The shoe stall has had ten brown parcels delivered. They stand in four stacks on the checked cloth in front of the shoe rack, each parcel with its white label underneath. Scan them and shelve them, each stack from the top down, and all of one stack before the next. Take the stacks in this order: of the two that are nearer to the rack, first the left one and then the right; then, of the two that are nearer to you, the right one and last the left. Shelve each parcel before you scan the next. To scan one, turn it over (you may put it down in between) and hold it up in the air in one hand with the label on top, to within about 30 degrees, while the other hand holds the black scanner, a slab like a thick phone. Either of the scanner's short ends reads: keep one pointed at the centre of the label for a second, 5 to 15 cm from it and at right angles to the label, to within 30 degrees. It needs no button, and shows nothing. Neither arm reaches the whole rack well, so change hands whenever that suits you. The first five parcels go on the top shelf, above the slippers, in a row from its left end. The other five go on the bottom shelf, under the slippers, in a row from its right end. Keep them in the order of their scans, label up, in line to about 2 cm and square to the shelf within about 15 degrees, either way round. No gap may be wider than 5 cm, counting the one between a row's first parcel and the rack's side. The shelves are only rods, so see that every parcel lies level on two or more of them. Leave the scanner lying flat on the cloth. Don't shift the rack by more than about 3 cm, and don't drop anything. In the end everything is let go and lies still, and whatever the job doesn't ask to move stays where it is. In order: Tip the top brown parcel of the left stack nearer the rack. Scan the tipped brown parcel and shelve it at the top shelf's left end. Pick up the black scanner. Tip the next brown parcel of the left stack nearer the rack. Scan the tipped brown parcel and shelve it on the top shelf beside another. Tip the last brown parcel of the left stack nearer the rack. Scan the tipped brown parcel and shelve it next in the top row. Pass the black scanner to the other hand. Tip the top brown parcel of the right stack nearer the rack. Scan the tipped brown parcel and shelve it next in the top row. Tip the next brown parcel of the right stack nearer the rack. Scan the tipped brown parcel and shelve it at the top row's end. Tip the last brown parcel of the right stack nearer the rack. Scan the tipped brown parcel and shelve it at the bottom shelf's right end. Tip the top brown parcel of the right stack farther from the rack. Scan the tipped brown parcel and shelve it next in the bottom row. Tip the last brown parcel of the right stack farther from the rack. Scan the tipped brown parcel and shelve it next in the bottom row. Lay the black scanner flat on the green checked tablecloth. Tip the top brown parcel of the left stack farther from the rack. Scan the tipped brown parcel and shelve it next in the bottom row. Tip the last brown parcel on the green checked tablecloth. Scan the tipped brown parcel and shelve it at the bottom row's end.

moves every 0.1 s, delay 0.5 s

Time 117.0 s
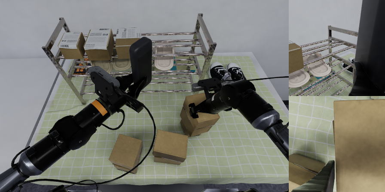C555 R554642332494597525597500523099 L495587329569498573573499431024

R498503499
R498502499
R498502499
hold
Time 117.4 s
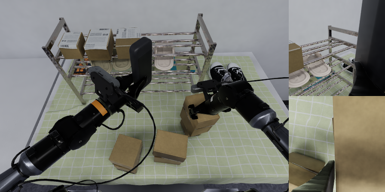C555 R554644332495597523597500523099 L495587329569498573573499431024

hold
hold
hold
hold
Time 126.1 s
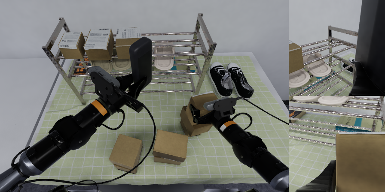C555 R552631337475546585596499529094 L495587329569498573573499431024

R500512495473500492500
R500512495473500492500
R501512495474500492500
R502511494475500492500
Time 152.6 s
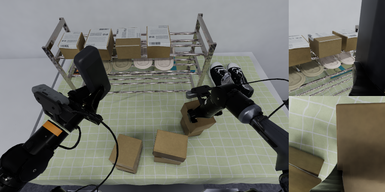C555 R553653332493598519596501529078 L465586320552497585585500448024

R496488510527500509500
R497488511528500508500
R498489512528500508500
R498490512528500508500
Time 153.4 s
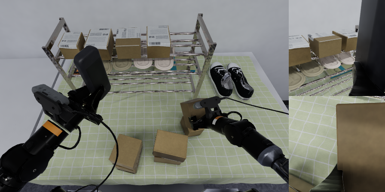C555 R552654333480575563595500530078 L465586320552497585585500448024

R494490506524499508500
R495492506521499507500
R496494506519499506500
R497500504514499504500
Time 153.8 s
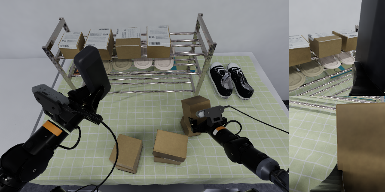C555 R553655334476555580596499529078 L465586320552497585585500448024

R497505502510499503500
R497500501507499502500
R498503498504499501500
R499507495501499500500
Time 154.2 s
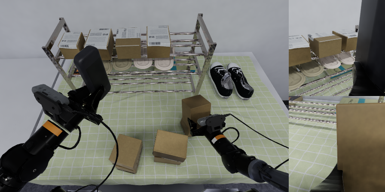C555 R552657335473538589596500529078 L465586320552497585585500448024

R499509494499499499500
R500510492
R501511491496499499500
R502512490495499498500
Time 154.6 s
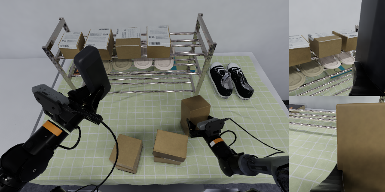C555 R552659335472530591596499529078 L465586320552497585585500448024

R501514489494499498500
R502514488494500498500
R502514488494500498500
R501513490494499498500
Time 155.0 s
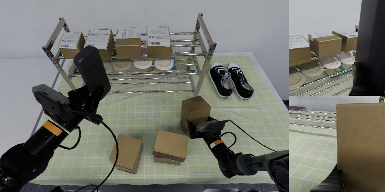C555 R552659334472528592596499530078 L465586320552497585585500448024

R502511492495499498500
R500511492495499499500
R501511492495499499500
R501510493495499499500
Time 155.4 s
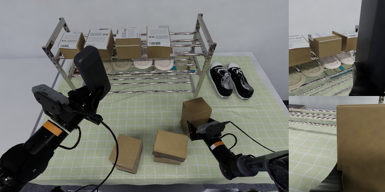C555 R553660333472530591596499529078 L465586320552497585585500448024

R500510493495500499500
R500509494496500499500
R500508495497499499500
R500507497497500499500
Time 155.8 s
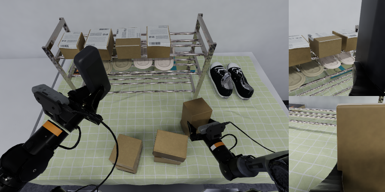C555 R553660333472530591596499529078 L465586320552497585585500448024

R499505498498500499508
R499504499
R500503500
hold
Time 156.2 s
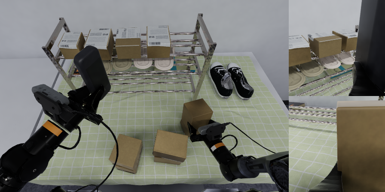C555 R553661332472531591596499530079 L465586320552497585585500448024

hold
hold
hold
hold
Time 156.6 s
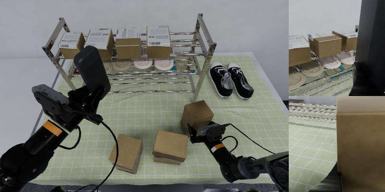C555 R553663330473534590596499529080 L465586320552497585585500448024

R500498501
R500498501
R500498501500500500514
R499498501500500500514
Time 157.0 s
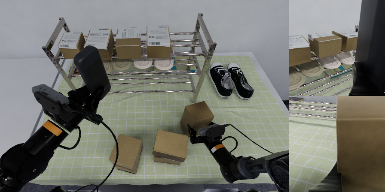C555 R554663330473534590596499529080 L465586320552497585585500448024

R499496501501500501508
R499490503504500502500
R499489504505500502500
R499490503504500502500
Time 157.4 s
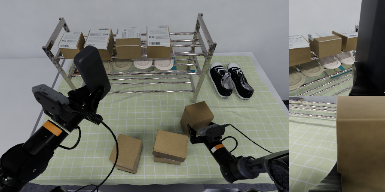C555 R554664330473536589596499529086 L465586320552497585585500448024

R498491503502500501500
R499494502500500500500
R499494502495500499500
R500495502492500498500
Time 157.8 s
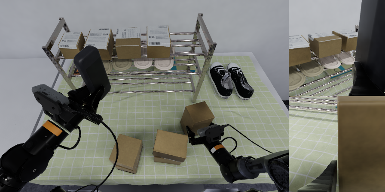C555 R554666330473538588595499530093 L465586320552497585585500448024

R500494501489500497500
R499493500487500496500
R500491500485500496500
R500491499484500495500
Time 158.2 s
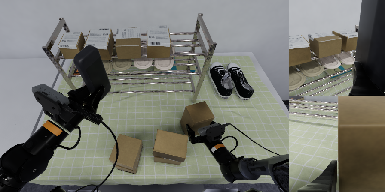C555 R553662331473536589595499530093 L465586320552497585585500448024

R501493499482500494500
R503495499481501493500
R503499498479501493500
R502501497478501493500
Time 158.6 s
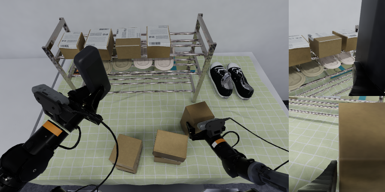C555 R553659332474547585595499530093 L465586320552497585585500448024

R500503496477500494500
R499504494476499494500
R499506494476499493500
R500507494476499493500
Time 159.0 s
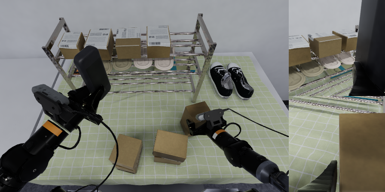C555 R553656333478563574595499530093 L465586320552497585585500448024

R501507496476500493500
R501507497476500492500
R501506497476500492500
R501506497476500492500
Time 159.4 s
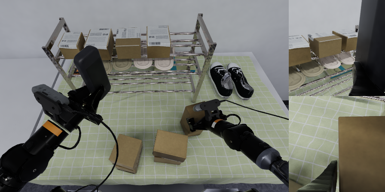C555 R552656333482580557595500530093 L465586320552497585585500448024

R502506497476500492500
R502506497477500493500
R502504496482500494500
R502503495486500495500
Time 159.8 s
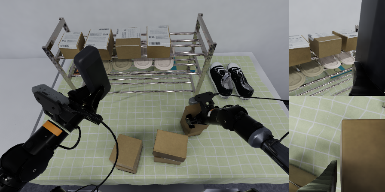C555 R552657334488593535595501531093 L465586320552497585585500448024

R503502495491501497467
R503501495494501498467
R502502495496501498480
R502502495497501499484
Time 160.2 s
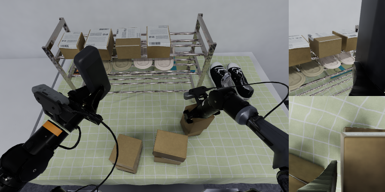C555 R551659335494599513595502531093 L465586320552497585585500448024

R502501495497501499484
R502501495497500499484
R502501496
R501501497
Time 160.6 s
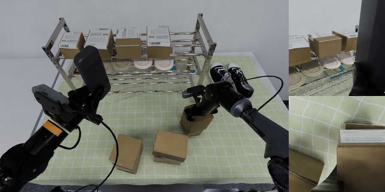C555 R551659335496600508595502531077 L465586320552497585585500448024

R501501498
R501501498
hold
hold
R500495500502500500490
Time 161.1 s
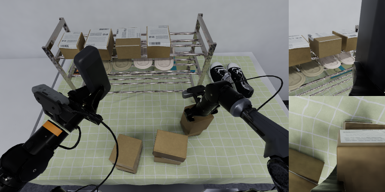C555 R551659334496600507595502531077 L465586320552497585585500448024

R500489501504500501490
R500478501510500503490
R499468503516500505490
R497466506522500507490
R495469510526499508490
R493475511528499509490
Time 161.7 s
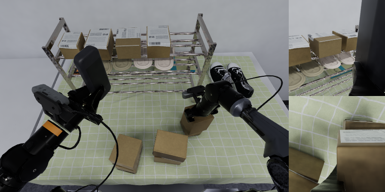C555 R552659334496600506595502531077 L465586320552497585585500448024

R491479511529498509490
R491478511529498509490 L506496504
R491476510529498509490 L513493508500502500490
R492475509527498509490 L523488514501504500490
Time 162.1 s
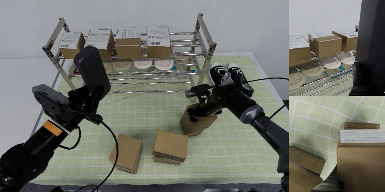C555 R552651332492597521595501531077 L465586320552497585585500448024

R493475508525498508490 L532483516501506500490
R493476507523499508490 L535481516502507499490
R493475505522498508490 L537483516502507499490
R494474504522498508490 L539486516501507499490
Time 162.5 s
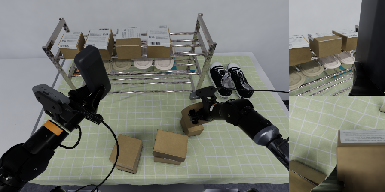C555 R551647333484588545595500532077 L466586322552498585585499448024

R495473503522498507490 L541484515502507499490
R495475504518499506490 L530487510502505499490
R494475505517499506490 L530489509502505499490
R494475506519499507490 L534490509501506498490
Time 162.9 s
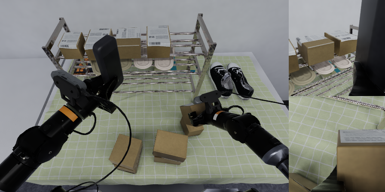C555 R550644333479576561594500533077 L477584329558500582582500442024

R493474506521499508490 L541490510502507498490
R494476506518499507490 L531491506502505499490
R492475511518498507490 L532493505502505499490
R489475515519498507490 L535493505502506499490
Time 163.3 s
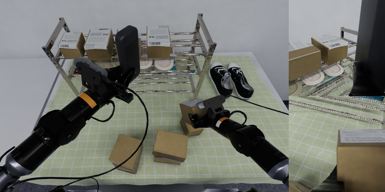C555 R549641332475566571594499535077 L488582334563500578578500437024

R487474518521498508490 L541493506502507498490
R490478515517498507490 L531493503502505498490
R490479513517498507490 L532495502501505498490
R488479513518498508490 L535496501502505498490
